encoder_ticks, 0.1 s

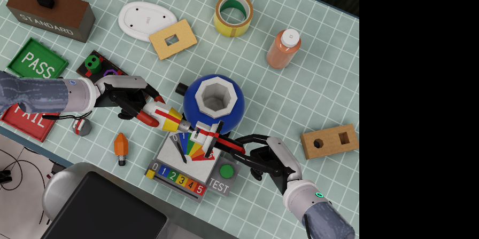R joints 43 -50 50 -101 120 26 -100, 395 -66 295, -4 100 1, 70 3 -71, 25, tips -13 73 144, -28 112 142, -27 76 81, -46 83 80, -63 89 75. L joints -69 -38 -11 -111 -26 -5 -4, 382 90 297, 6 -100 -2, 68 5 -74, 45, tips 13 61 145, 28 122 143, 26 80 79, 43 81 74, 61 89 69. Camera 230 -36 1109, 19 10 -98, 47 -88 0
2537,1474,2616,901,3417,2347,914,25,-13,73,144,-28,112,142,-27,76,81,-46,83,80,-63,89,75,1267,1611,1927,784,1752,1991,2000,45,13,61,145,28,122,143,26,80,79,43,81,74,61,89,69

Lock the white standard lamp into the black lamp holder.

2537,1474,2616,901,3417,2347,914,0,-13,72,145,-28,112,142,-27,76,81,-46,83,80,-63,89,75,1264,1599,1923,791,1752,1990,2000,0,13,61,145,28,122,143,26,80,79,43,81,74,61,89,69
